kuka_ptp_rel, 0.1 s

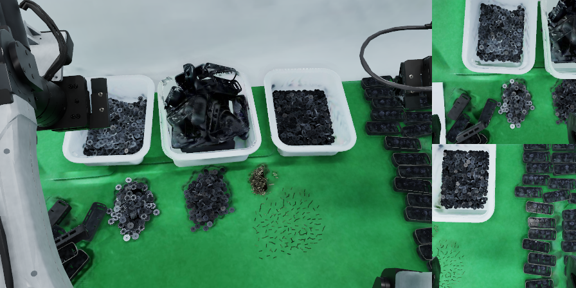R joints -13 77 98 -83 -5 -11, 277 -277 302, 48 -2 -88, -1 -100 1, 98. L joints 14 76 99 -84 7 10, 271 276 308, 49 1 -87, 3 -100 1, 98. Camera -74 84 751, 53 -4 -85, -8 -100 0

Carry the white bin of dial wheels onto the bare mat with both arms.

R: PTP_REL {A1 3.33, A2 -0.81, A3 -1.52, A4 1.03, A5 1.62, A6 3.17}
L: PTP_REL {A1 0.61, A2 0.52, A3 -0.58, A4 0.94, A5 0.37, A6 0.50}
